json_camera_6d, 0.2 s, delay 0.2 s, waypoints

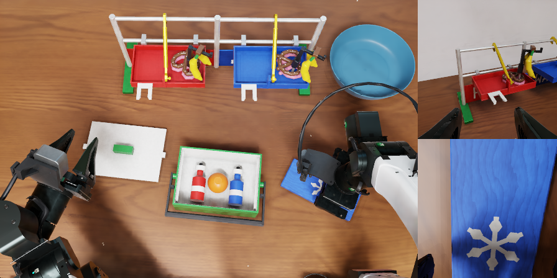R 259 106 879, -14 30 94, 43 -84 33, 88. L -219 4 703, 36 -87 34, 93 34 -13, 41. Camera 901, -1 -33 -94
{"right": {"position": [0.259, 0.106, 0.879], "rotation": [-0.889, -0.457, 0.012, 0.435, -0.837, 0.332], "gripper": 0.088}, "left": {"position": [-0.219, 0.004, 0.703], "rotation": [0.001, -0.363, -0.932, 0.931, 0.340, -0.131], "gripper": 0.041}}

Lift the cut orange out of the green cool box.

{"right": {"position": [0.259, 0.093, 0.872], "rotation": [-0.888, -0.459, -0.006, 0.437, -0.848, 0.299], "gripper": 0.088}, "left": {"position": [-0.218, 0.003, 0.702], "rotation": [0.012, -0.361, -0.933, 0.932, 0.342, -0.120], "gripper": 0.042}}
